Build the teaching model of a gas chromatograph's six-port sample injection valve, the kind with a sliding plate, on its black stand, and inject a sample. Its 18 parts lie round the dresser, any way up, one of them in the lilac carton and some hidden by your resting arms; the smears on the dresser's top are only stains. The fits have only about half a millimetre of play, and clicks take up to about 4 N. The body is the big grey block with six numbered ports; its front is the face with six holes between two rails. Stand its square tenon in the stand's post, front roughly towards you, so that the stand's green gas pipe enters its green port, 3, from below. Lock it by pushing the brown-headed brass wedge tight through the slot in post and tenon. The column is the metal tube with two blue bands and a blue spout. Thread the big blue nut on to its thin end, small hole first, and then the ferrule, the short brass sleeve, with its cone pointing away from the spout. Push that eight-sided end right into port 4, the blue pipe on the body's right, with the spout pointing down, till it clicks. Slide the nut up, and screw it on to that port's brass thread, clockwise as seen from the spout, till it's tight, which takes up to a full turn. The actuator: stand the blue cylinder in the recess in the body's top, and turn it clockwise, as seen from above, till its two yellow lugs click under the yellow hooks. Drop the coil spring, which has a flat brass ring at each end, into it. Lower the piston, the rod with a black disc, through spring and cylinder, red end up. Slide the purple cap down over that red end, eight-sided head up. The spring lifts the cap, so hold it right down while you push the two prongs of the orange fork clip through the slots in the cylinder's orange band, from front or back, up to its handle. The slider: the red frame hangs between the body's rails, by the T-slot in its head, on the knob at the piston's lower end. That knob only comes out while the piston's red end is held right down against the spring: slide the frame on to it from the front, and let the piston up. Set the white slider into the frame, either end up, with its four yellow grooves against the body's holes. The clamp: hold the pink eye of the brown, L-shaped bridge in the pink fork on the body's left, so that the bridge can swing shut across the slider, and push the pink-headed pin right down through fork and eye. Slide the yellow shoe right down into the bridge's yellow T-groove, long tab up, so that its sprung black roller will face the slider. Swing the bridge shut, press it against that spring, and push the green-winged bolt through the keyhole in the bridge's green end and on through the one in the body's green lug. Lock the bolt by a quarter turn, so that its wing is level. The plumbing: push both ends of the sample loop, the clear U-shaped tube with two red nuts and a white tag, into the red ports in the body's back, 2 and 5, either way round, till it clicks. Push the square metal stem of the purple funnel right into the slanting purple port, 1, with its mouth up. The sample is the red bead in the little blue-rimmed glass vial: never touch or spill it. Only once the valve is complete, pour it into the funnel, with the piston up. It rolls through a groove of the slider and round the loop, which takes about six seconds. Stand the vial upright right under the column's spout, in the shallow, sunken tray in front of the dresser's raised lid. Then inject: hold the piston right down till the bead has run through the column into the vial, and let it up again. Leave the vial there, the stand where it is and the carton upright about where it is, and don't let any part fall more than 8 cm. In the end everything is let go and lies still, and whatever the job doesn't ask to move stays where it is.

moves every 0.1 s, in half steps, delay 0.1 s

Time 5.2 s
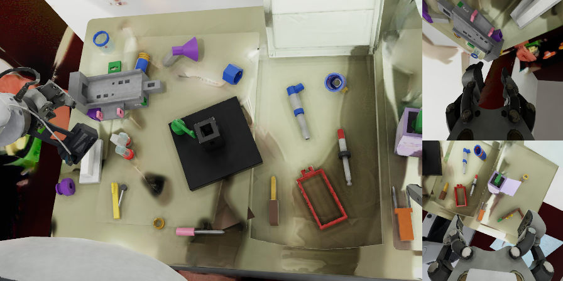C566 R545667295482577561595497532121e547624179 L383679341498585553424533444036e323603264

L494526523511528523500e505482524
L495524524512530521500e504480525
L494524523512532521500
L492524524512530521500
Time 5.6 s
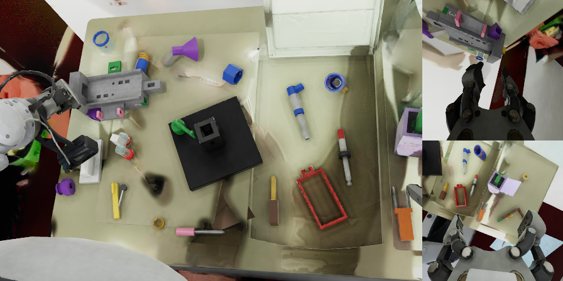C566 R545667295482577561595497532121e547624179 L382684346498580561409524465036e324601268

L496518512506516512500
L496514512505514511500
L500514517508520513500
L497516515508518513500
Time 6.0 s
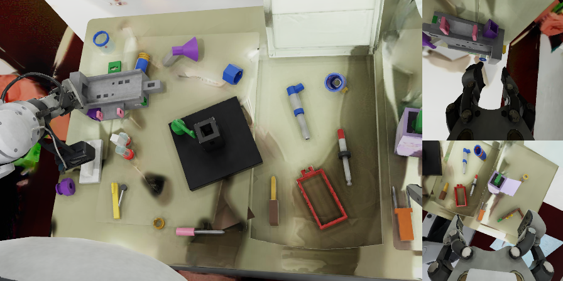C566 R545667295482577561595497532121e547624179 L381687350499576565403516481036e325600270

L497510508503510507500
L498508506504508505500e505490514
L499506512505512506500
L498510513505514511500
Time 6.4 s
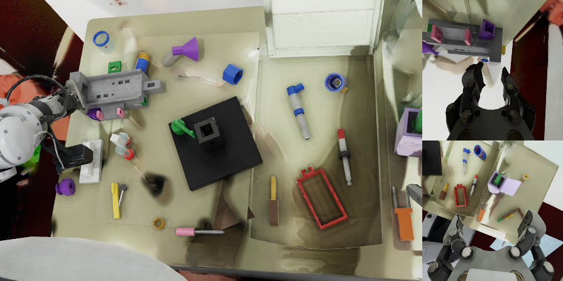C566 R545667295482577561595497532121e547624179 L381690351501573568401511490036e326599272

L497510515505512511500
L499510509504512508500
L499506504502506504500
Le504492508
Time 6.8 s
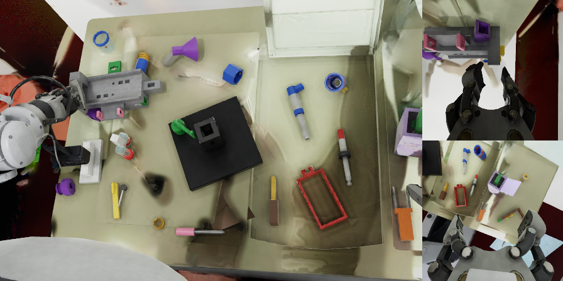C566 R545667295482577561595497532121e547624179 L381691353503571570400505499036e327599274

Le503492507
L500498503
hold
hold
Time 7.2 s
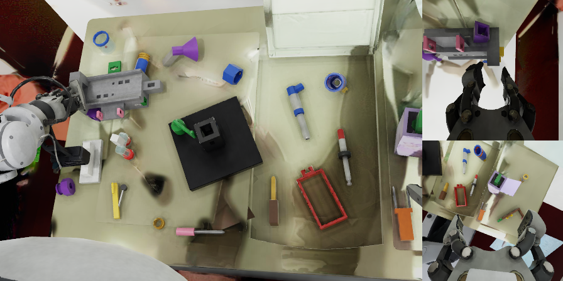C566 R545667295482577561595497532121e547624179 L380692353502572570400505499036e327598275

L501508513
L500516520
L499518519
L499512509
L498512506e510494517
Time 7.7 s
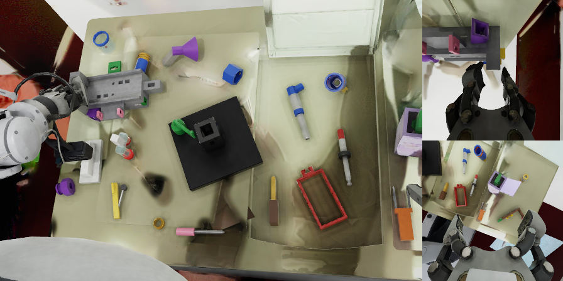C566 R545667295482577561595497532121e547624179 L380694357503571570400505499036e329599277

L500512507e513492519
L499508512
L499508512
L499512512
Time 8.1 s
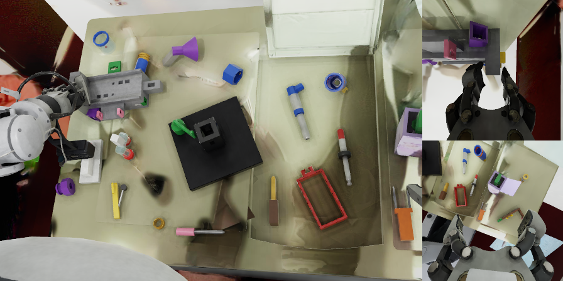C566 R545667295482577561595497532121e547624179 L380696358503571570400505499036e331599279

L499512509
L500508503
Le504496508
hold
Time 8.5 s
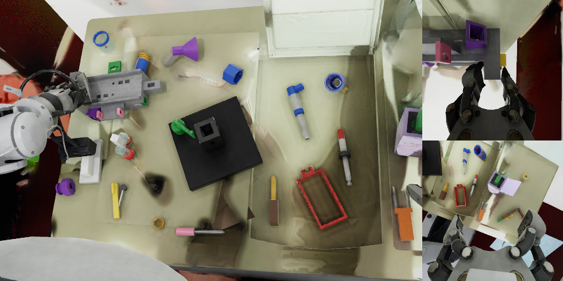C566 R545667295482577561595497532121e547624179 L380698360503571570400505499036e332599280

hold
hold
hold
L499500502499500502464
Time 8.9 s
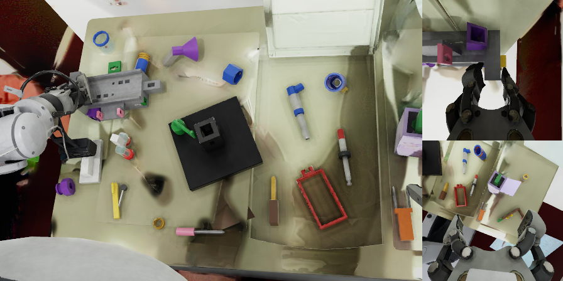C566 R545667295482577561595497532121e547624179 L380698360503571570400505499036e332599281

L500500500499500502464
L500500500500500500474
L500500500500500500474
L500500500500500500474
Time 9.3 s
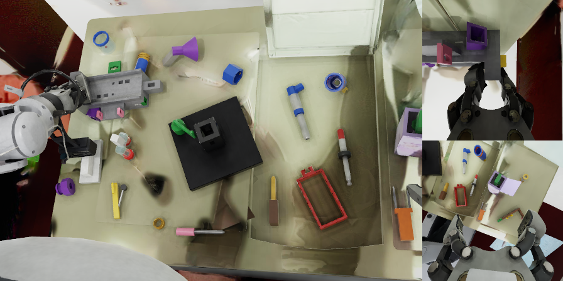C566 R545667295482577561595497532121e547624179 L380698360502572570400504499026e332598281

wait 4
R479506505503498502500 L503470500497500498490
R456514510506494505500 L508440499492498494490
R447516511505492506500 L511426505493498493490
R442518512505490506500 L523436509486500485490
R434520516508490506500 L530452507478498479490
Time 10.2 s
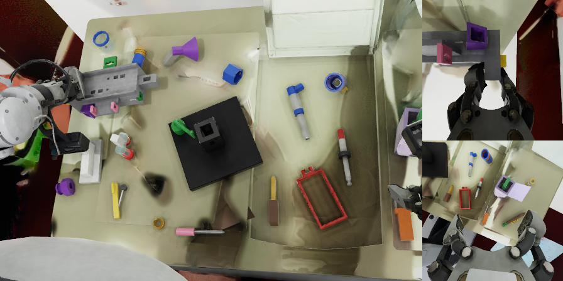C566 R537670297477575562594499535121e546625180 L382689358505577564400508497026e329593280

R450514511506494505500 L522464511487498483490
R449514510505492506500 L522466511487498483490
R438518514507490507500 L525468503477496481490
R454514509504494505500 L522466511486498485490
